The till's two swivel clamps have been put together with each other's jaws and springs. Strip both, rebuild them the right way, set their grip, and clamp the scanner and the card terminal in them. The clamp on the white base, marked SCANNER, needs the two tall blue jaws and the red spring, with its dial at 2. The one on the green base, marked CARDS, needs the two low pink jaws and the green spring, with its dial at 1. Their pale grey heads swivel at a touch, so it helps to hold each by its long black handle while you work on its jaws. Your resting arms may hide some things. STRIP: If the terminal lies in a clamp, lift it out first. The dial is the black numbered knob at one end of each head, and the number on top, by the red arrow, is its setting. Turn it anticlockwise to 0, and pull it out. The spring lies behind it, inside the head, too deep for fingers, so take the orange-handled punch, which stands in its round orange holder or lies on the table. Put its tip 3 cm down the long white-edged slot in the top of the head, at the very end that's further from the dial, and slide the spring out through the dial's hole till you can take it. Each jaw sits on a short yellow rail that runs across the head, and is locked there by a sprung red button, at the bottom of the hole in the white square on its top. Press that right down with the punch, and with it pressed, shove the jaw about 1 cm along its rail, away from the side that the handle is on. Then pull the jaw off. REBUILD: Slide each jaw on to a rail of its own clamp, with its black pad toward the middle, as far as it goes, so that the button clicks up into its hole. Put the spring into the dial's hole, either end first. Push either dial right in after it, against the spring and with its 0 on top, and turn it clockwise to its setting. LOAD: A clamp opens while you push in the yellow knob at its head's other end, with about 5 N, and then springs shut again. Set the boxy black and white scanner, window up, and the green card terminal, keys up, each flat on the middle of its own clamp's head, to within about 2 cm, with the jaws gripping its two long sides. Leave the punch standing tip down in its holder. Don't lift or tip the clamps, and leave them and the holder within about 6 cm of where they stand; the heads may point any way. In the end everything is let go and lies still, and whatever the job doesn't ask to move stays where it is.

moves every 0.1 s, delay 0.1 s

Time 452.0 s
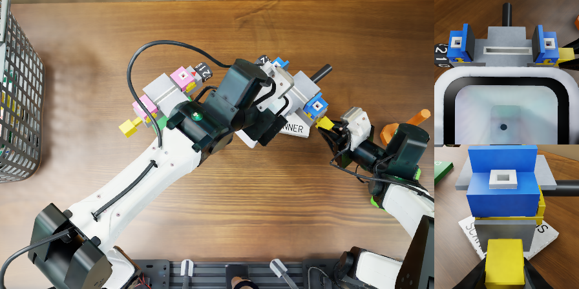C572 R560705325441540570576500565024 L526675327553571547565501424087

R496504506
R496504506
R496504506
R494504508
R493504509
R493504509
R494504507
R495504507
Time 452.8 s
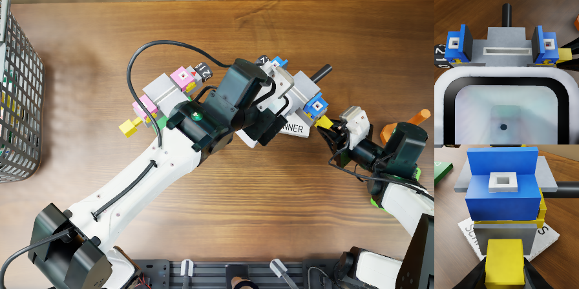C572 R559705326441540570576500565024 L526675327553570547565501424087

R495504506
R495504506
R495504506
R495504506
R495504506
R495504506
R495504506
R495504506
R495504506
R495504506
R496504506 L505495506
R495504506 L511488512
R495504506 L520480521
R496504506 L526473526
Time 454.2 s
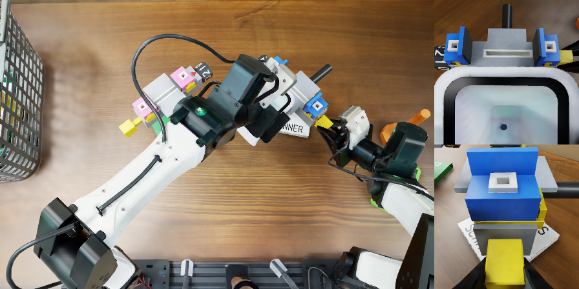C572 R559705326441540570576500565024 L528674330552572546565501424087

R495504506 L520478519502500498490
R495504506 L521484519
R495504506 L525489521
R496504506 L522491517
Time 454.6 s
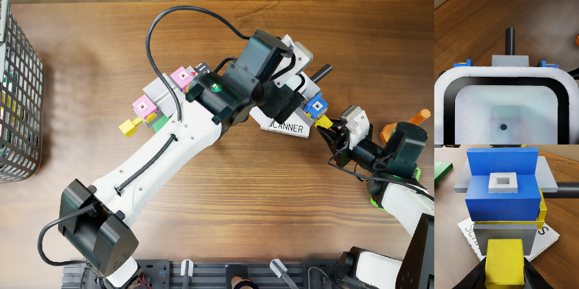C572 R559705326441540570576500565024 L535669338553571547565501424087

R496504506 L523494518
R495504506 L526493520
R495504506 L523491517
R495504506 L522495515
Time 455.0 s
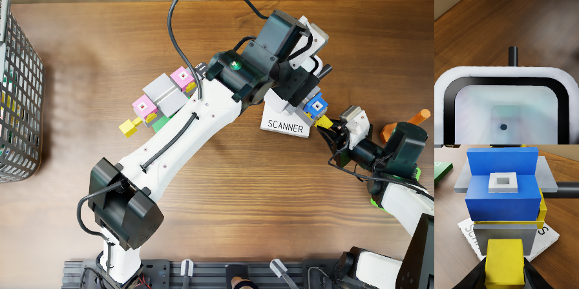C572 R559705326441540570576500565024 L543669346553571547566501425087

R495504506 L523497515
R495504506 L521500512
R495504506 L515508504
R495504506 L509506497
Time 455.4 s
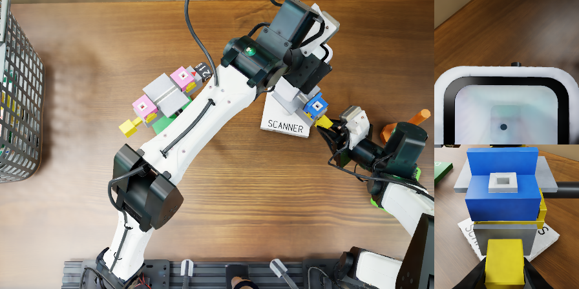C572 R559705326441540570576500565024 L547670351553571547566501425087

R496504506 L507502496
R496504506 L505511493
R495504506 L506518493
R495504506 L504524492
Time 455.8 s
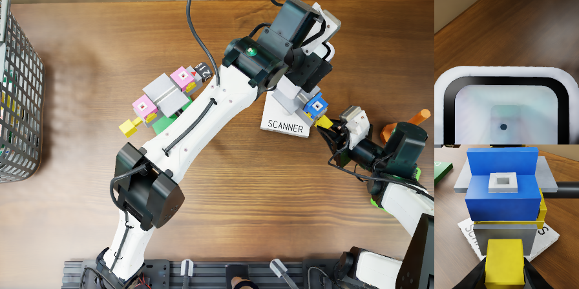C572 R559705326441540570576500565024 L548672352554569548566501425087

R496504506 L503523491
R496504506 L502515490
R496504506 L501519489498500502490
R496504506 L501522490497500503490
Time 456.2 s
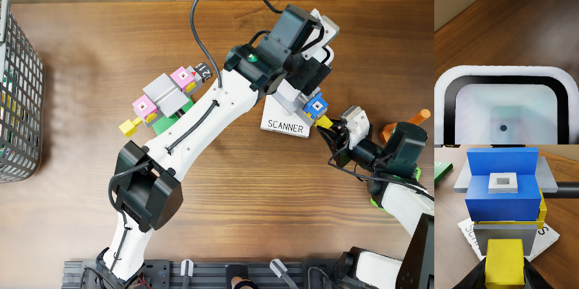C572 R559705326441540570576500565024 L548673352555567550566501425087

R496504506 L501526490497500503490
R496504506 L502525490496500504490
R496504506 L502528488495500504490
R496504506 L503529487495500505490
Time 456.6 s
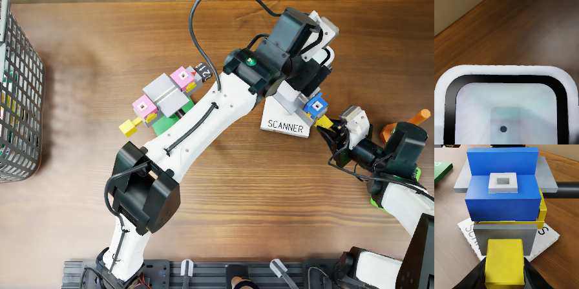C572 R559705326441540570576500565024 L549674353556565551566502425087

R495504506 L503530486495500505490
R496504506 L503532486494500505490
R496504506 L502534486494500505490
R496504506 L502534487493500505490
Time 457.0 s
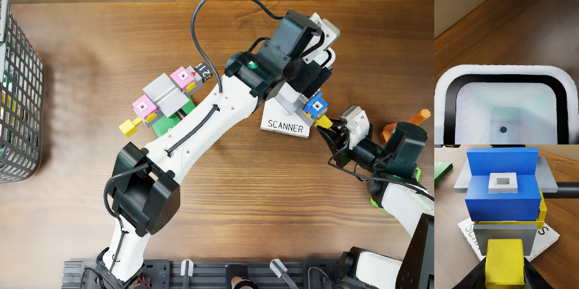C572 R559705326441540570576500565024 L549674352556564552566503425087

R496504506 L502534487493500505490
R496504506 L502533487492500505490
R496504506 L501534487492500505490
R496504506 L501533487492500505490
R495504506 L502533487492500505490
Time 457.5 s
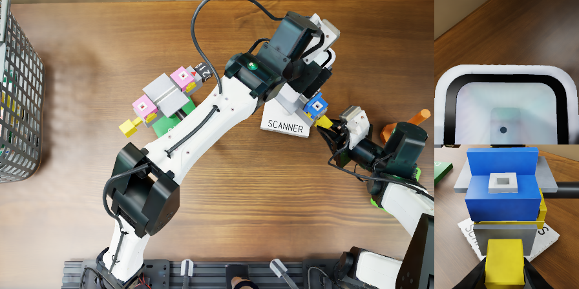C572 R559705326441540570576500565024 L549674352556564553566504425087

R496504506 L501533488492501505490
R496504506 L501531488492501504490
R496504506 L501531488492501504490
R496504506 L501531488492501504490
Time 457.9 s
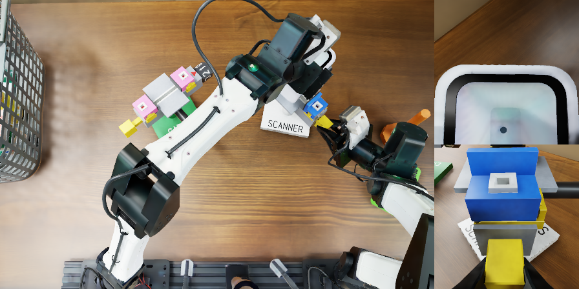C572 R559705326441540570576500565024 L549674352556563554567504426087

R496504506 L501531488492501504490
R495504506 L501531488491501504490
R496504506 L501531488491501504490
R496504506 L502531489491501504490
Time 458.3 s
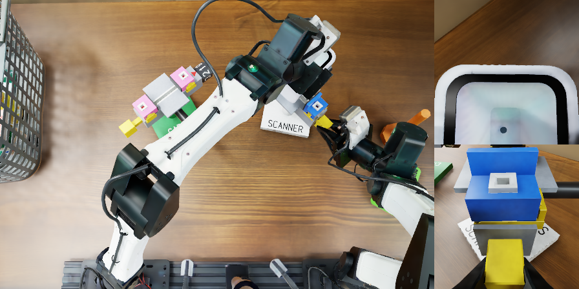C572 R559705326441540570576500565024 L549674352555563554567505426087

R496504506 L502531489492501504490
R496504506 L502529490492501504490
R496504506 L502530490492501504490
R496504506 L502529490492501504490
R495504506 L502529490492501504490
R496504506 L502529490492501504490
R496504506 L502528490492501503490
R496504506 L502528490492501503490
R495504506 L502528490492501503490
R496504506 L502528490492501503490
R496504506 L502529490492501503490
R496504506 L500500500500500500490
R496504506
R496504506
R496504506 L500502499
R496504506 L500502499
R496504506
R496504506
R496504506
R496504506
R496504506
R496504506 L500497500
R496504506 L500493500
R495504506 L500489499
R496504506 L500486499500500498490
R496504506 L501481499502501495490
R496504506 L504460502508501490490
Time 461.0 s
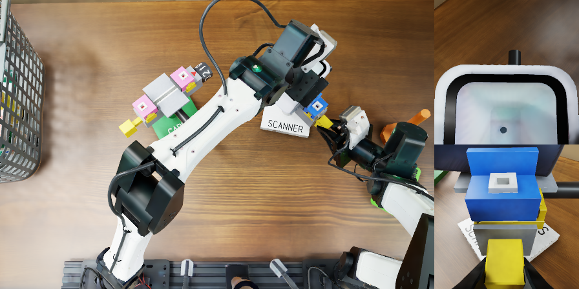C572 R559705326441540570576500565024 L548682349551571548567501426087

R495504506 L503457502509502490490
R495504506 L501457502509502492490
R496504506 L500457502509502493490
R496504506 L500457502509502493490
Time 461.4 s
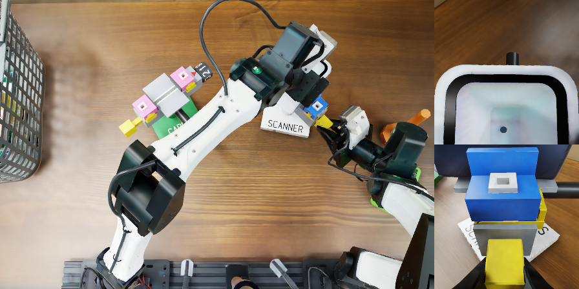C572 R559705326441540570576500565024 L549682349553570548567500426087

R496504506 L500457502509502493490
R496504506 L500457502509502493490
R496504506 L500458502509502493490
R496504506 L499459504509501494490
R496504506 L498462504508500495490
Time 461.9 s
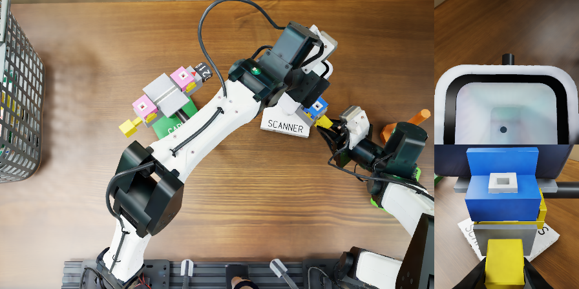C572 R559705326441540570576500565024 L549677348557567548566499425087

R495504506 L499472503506500497490
R496504506 L500485504504499498490
R496504506 L501494505
R496504506 L501497504
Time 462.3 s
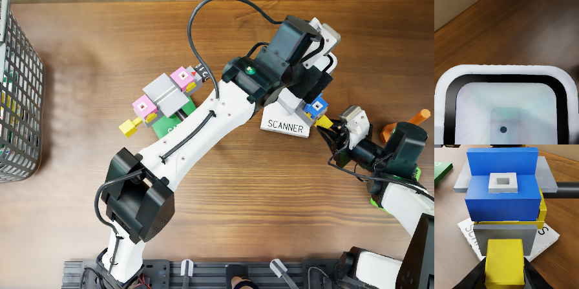C572 R559705326441540570576500565024 L549672348558564550565500424087

R496504506 L500498503
R495504506 L500498503
R496504506 L500498504
R496504506 L500499503
R496504506 L500501502
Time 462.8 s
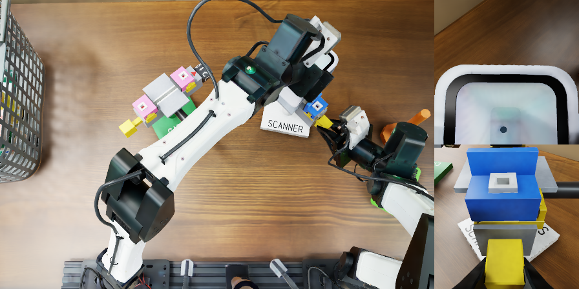C572 R559705326441540570576500565024 L550671349559563551565500424087

R496504506 L500503501
R496504506 L500504501
R496504506 L500503501
R496504506 L500503500
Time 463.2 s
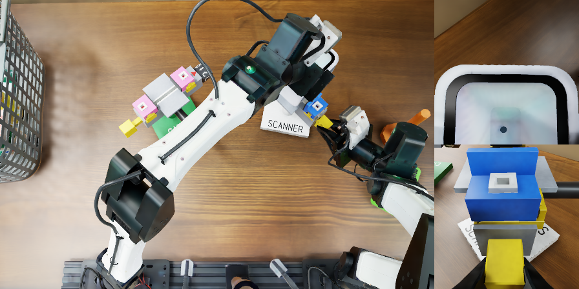C572 R559705326441540570576500565024 L550670349559563551566500425087

R495504506 L500503500
R496504506 L500506500
R496504506 L500509500
R496504506 L500512500
R496504506 L499517499
R495504506 L498522497497501503490
R496504506 L497526496497501503490
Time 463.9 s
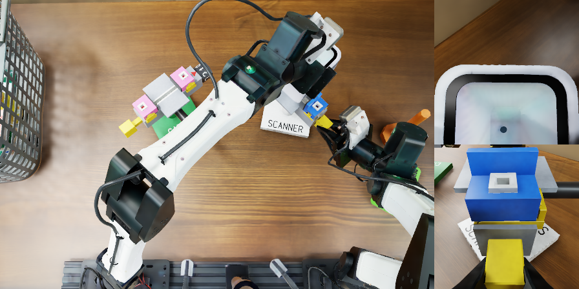C572 R559705326441540570576500565024 L551669350560560553566501425087

R496504506 L497529496496500503490
R496504506 L496530495496500504490
R496504506 L496525495496500504490
R496504506 L496522495496500503490
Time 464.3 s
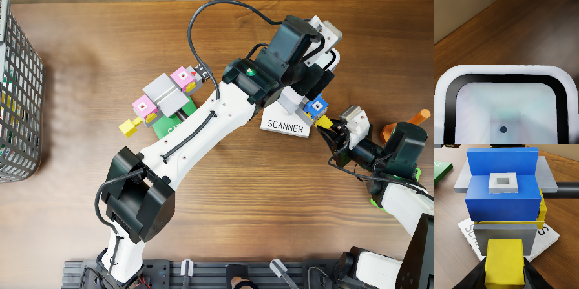C572 R559705326441540570576500565024 L551672350560560553566501425087

R496504506 L496520496497500503490
R496504506 L496520496497500503490
R495504506 L497519495496501503490
R496504506 L497519495496501503490
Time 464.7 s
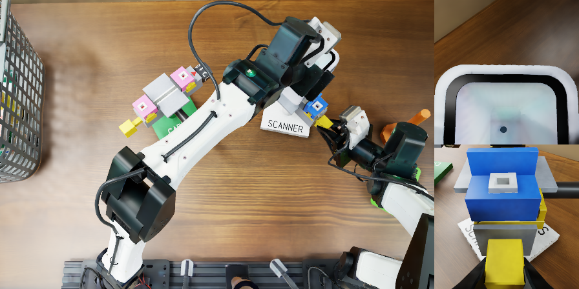C572 R559705326441540570576500565024 L551673350560560553566501425087

R496504506 L497515496497500503490
R496504506 L497512497498500502490
R496504506 L498507499
R495504506 L499503499
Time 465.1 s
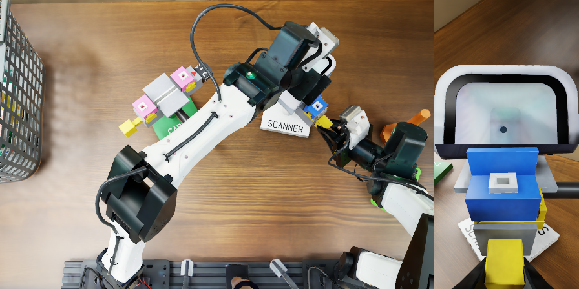C572 R559705326441540570576500565024 L550677349558563551566501425087

R496504506
R496504506
R496504506
R496504506
R496504506 L500503501
R496504506 L500508501
R496504506 L500508500
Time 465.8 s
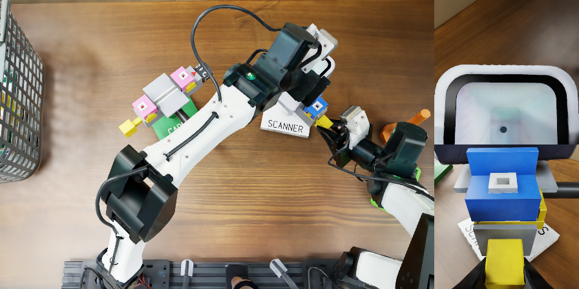C572 R559705326441540570576500565024 L550678349558563552566501425087

R495504506 L500509499
R496504506 L501508499
R496504506 L501506500
R496504506 L502507498
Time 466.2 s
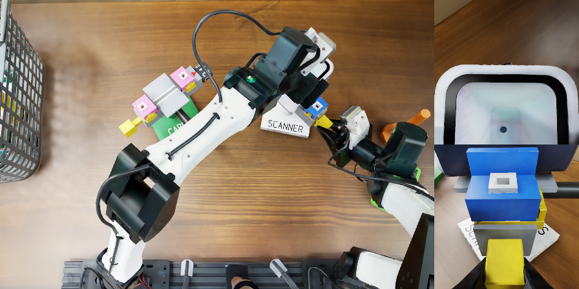C572 R559705326441540570576500565024 L550680349558563551566501425087

R496504506 L503506497
R496504506 L503508497
R495504506 L502508498
R496504506 L502505498
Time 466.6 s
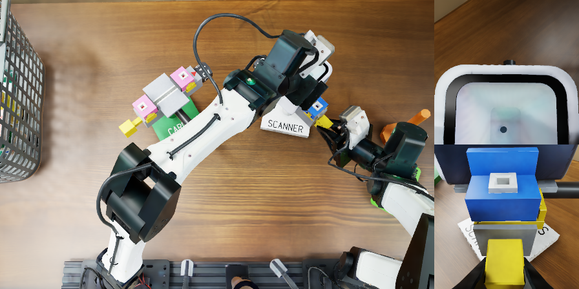C572 R559705326441540570576500565024 L550682349558563551566501425087

R496504506 L502503498
R496504506 L502504498
R496504506 L502503498
R496504506 L502504498
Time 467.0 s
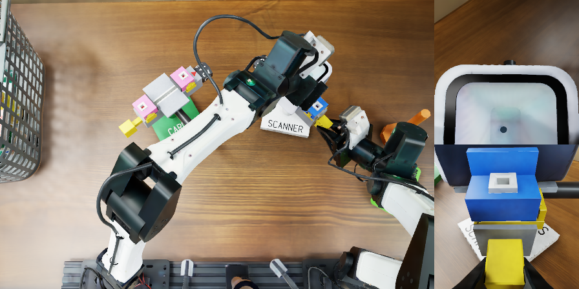C572 R559705326441540570576500565024 L550682349558563552566501425087

R496504506 L501503498
R496504506 L501503498
R496504506 L501503498
R496504506 L501503498
R496504506 L501503498
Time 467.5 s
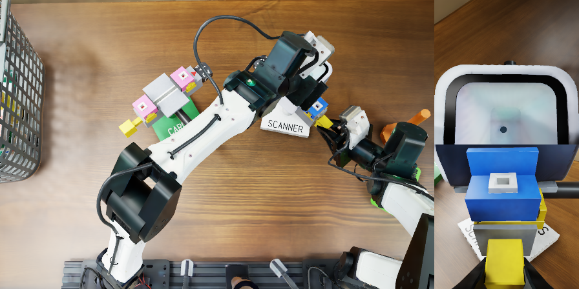C572 R559705326441540570576500565024 L550682349558562552566501425087

R496504506 L501503498
R496504506 L501503498
R496504506 L500503498
R496504506 L500503499
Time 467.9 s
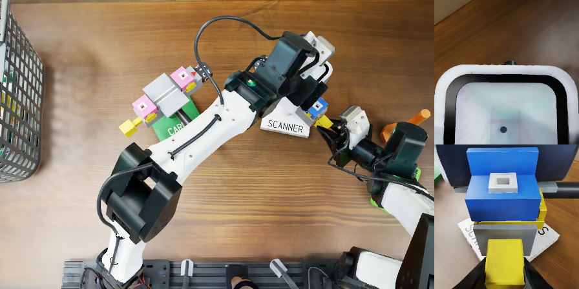C572 R559705326441540570576500565024 L550682349558562553566502425087

R496504506 L500503499
R496504506 L500503499
R496504506 L500503499
R496504506 L500503499
R496504506 L500503499
R496504506 L500502499
R496504506 L500503499
R496504506 L500502499499500500517
R496504506 L500502499499500500517
R496504506 L500501499499500500513
R496504506 L500498501
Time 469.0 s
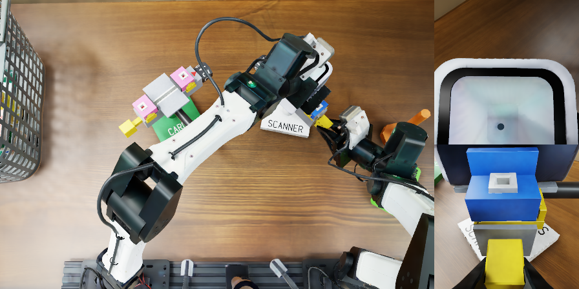C572 R559705326441540570576500565024 L550683348558563552567501425102

R496504506 L500498501
R496504506 L500498501
R496504506 L500498501
R496504506 L500497501
R498503503 L500489501
R500503501 L500480502
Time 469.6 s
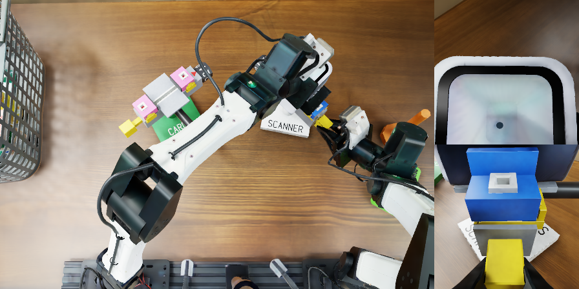C572 R559705326441540570576500565024 L549684348557565551566500425102

R501502499 L502469504
R502502498 L504464505504501497500
R502501499 L503469505504501498500
R502502500 L502477503503500498500
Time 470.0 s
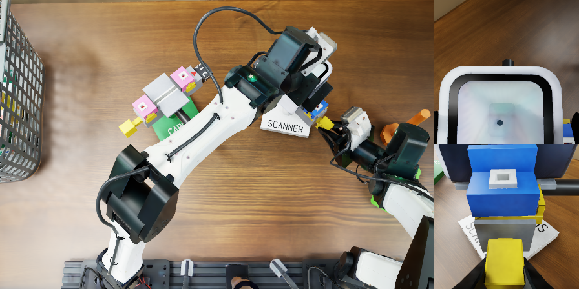C572 R560705325441541570576500565024 L549678348557565550566500425102

R501501500 L502478504503500498500
R501501500 L502480503
R502501500 L502478504503500498500
R502501499 L502480504503500498500
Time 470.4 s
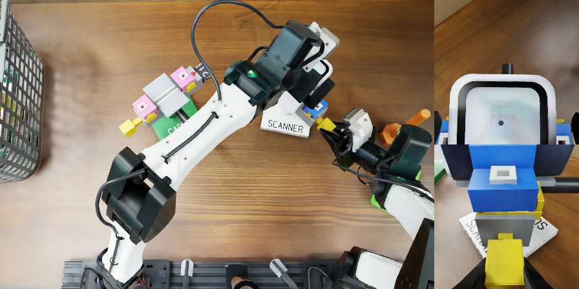C572 R561705324441541570576500565024 L549674348557565551566500425102

R502501499 L502482503
L502484503
L502486503
L502489503
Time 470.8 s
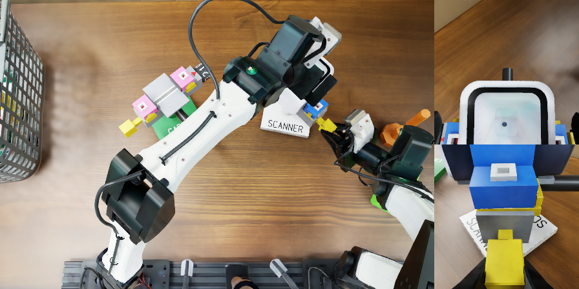C572 R562705323441541569576500565024 L549671348557564551566500425102

L502492503
L502492503
L502491503
L502491503
L502494503
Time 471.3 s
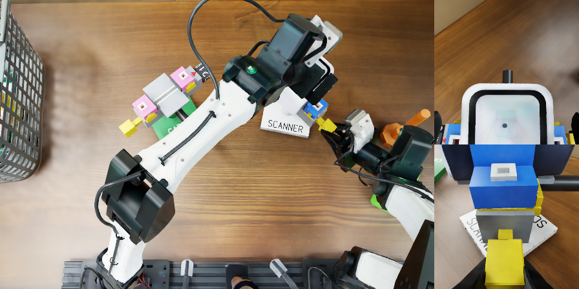C572 R562705323441541569576500565024 L550669348558563552566500425102

L501499502
L500501501
L500502501
L500502501
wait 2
L500502501
hold
L500502501
L500502500
hold
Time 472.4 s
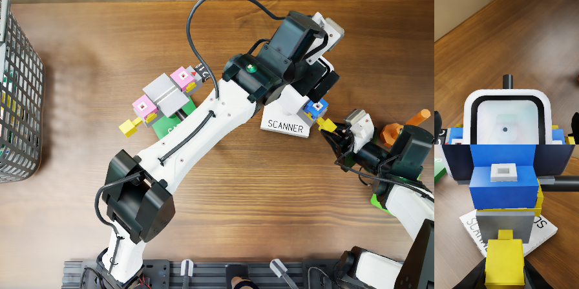C572 R561705324441541569576500565024 L550668349558562552566501425102

hold
hold
R500500500500500500532 L491497493499501504500
R500500500500500500532 L481492486498501507500
R499497500500500501517 L471487482499501507500
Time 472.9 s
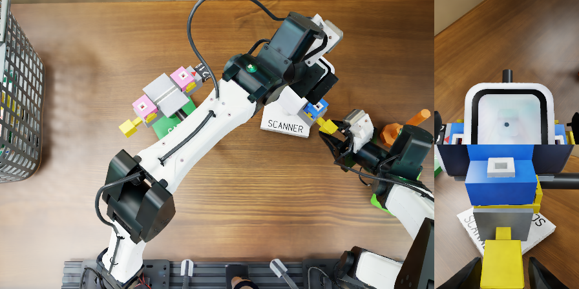C572 R562706324442543570576497565055 L547673345554569547565501424102

R498496499 L464477482502501505500
R498496499 L457471479503501503500
R499496500 L465477485503501502500
R503492495 L462487488502500502500
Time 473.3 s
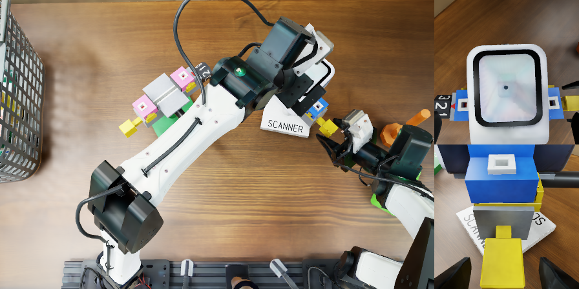C572 R562706324442543569576498565055 L539666340553571547563505423102

R507489491 L459498486499500503500
R510484489 L452501482498501503500
R509485495505499500500 L464495486
R511485493504501499540 L465493484
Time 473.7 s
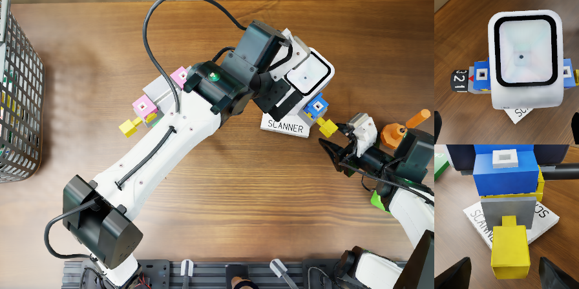C572 R564704320442544569577502564055 L527668337549574547563507423102

R514487488501503499540 L463498481499502500500
R518484485501505498526 L456501480
R513486492504503497508 L467497485
R512489494503506497500 L467499484499502499500
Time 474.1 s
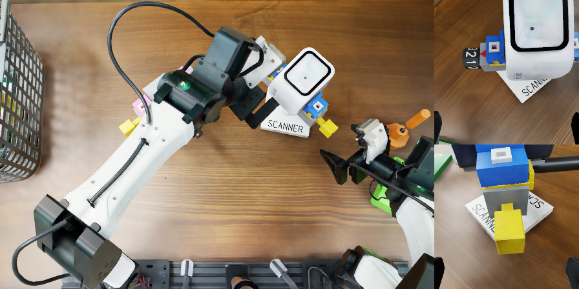C572 R568701315446546570580504560102 L516668334548574546563507423102

R512495492499509498500 L464503482498503499500
R516499488495513499500 L456507479498502499500
R513504490495511500500 L469502483
R513508489493512500500 L471502482499503498500
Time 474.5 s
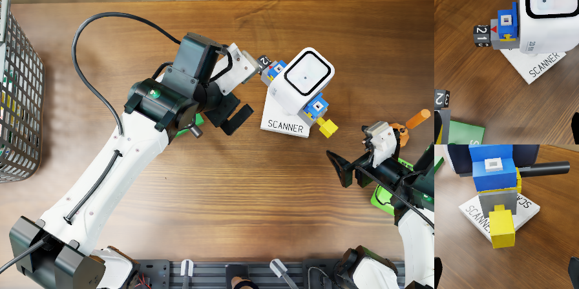C572 R571698313453547575585501553102 L505670331548575545563506423102

R513510486491513501500 L467506482499503498500
R516511484490516501500 L457510480498502499500
R513510488493512500500 L470505483499503498500
R513512487492513501500 L473505483500504498500
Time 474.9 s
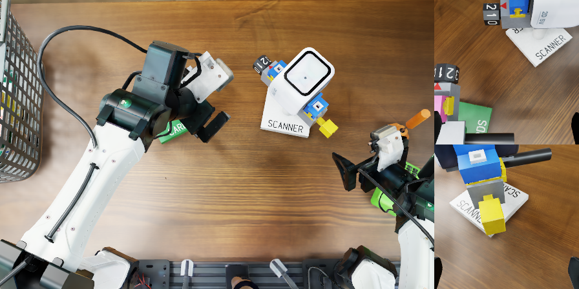C572 R574697310462552577590504543102 L494672328547576544563505423102

R514513485491514501500 L470509482500504497500
R516513483490516501500 L461512480499503497500
R512512487492513501500 L473507482499503497500
R513512487492513501500 L475507483500504497460
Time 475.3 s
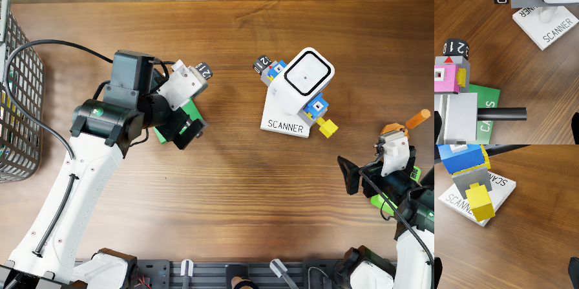C572 R577698307471557577595506531102 L482675325548577543563504423102

R515512485491515501500 L472510482500504496460
R517512483490516500500 L463514481500503496480
R514510488493513500500 L477509484501504497500
R515509489493513500500 L479509484502505496500
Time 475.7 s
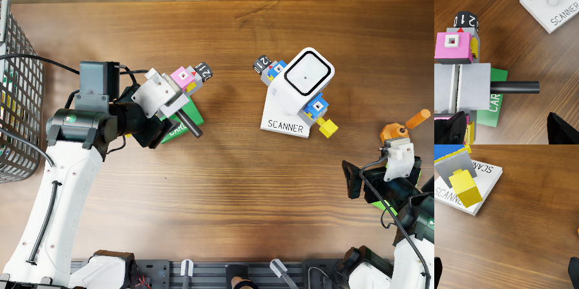C572 R581700302481563575598509518102 L471678322549576542563503422063

R516508487492515500500 L475512483502504495500
R518507485491516500500 L466516482501503495500
R515504490494513499500 L480510485502504496500
R517502491494513498500 L481510487503505495500
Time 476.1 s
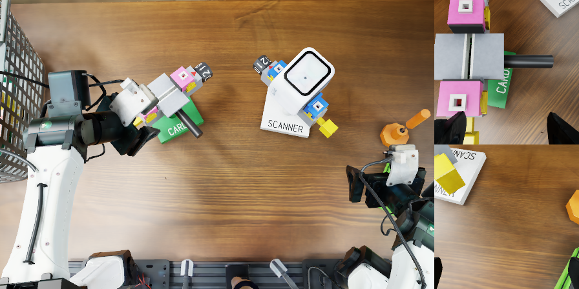C572 R583702298489569572599510506102 L460682320550575543563502423063

R518501489494515498500 L477515487503504494500
R520500487493517498500 L469521487502502494500
R518498491495513498500 L483518488502503494500
R519497491495514498500 L485519491503504493500
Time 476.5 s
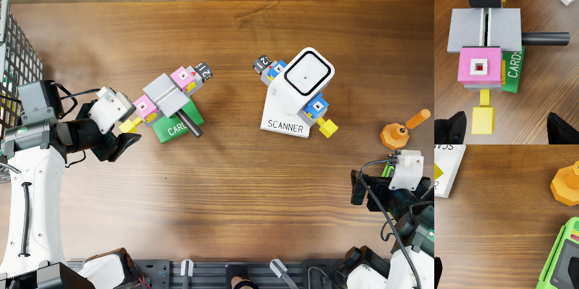C572 R586702295497573568599509494102 L450687319551574544564502423063

R520498488494515498500 L482522493505503492500
R520499487493517498500 L477526494504501491500
R517497491495513497500 L488518494504502493500
R519498488494516497500 L496514499507501493500
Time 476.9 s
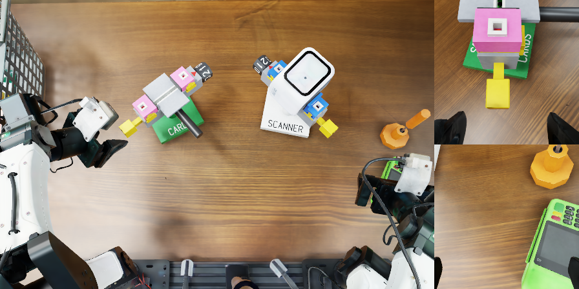C572 R590703291506578562598508480102 L442694319554570546564501423063

R521498485493518498500 L500514502508500493500
R520498486493516498500 L501515499505498491500
R520497488494516497500 L504510495502499492500
R518498488494514497500 L505504494501499493500
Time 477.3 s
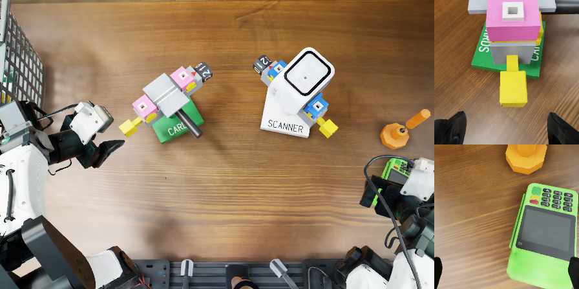C572 R594703288514582556595506468102 L441697320556566550564503424063

R517500488494514498500 L505502495501500494500
R516499489495512498500 L504503494500499495500
R514499491496511498500 L504503494500499495500
R513499492496510498500 L503503494500499495500
